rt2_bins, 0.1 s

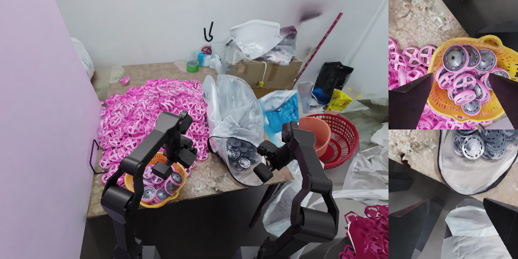R 306 -271 152, 16 18 -97, 61 -79 -4, 73. L 303 97 175, 0 1 -100, -87 50 1, 75. Camera -124 31 836, 69 -1 -72, 0 -100 2

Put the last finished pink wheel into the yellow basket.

1 128 128 128 128 128 128 34 128 128 128 128 128 128 34
